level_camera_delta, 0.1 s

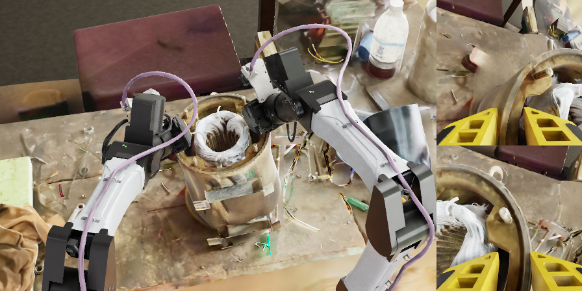R 77 993 983, -36 71 60, 82 -7 57, 25. L -90 1020 949, 26 57 78, 85 -52 10, 22. Camera 1261, 0 74 67, 100 0 0

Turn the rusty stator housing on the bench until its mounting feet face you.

R490504505501483498475 L497505487493485491478
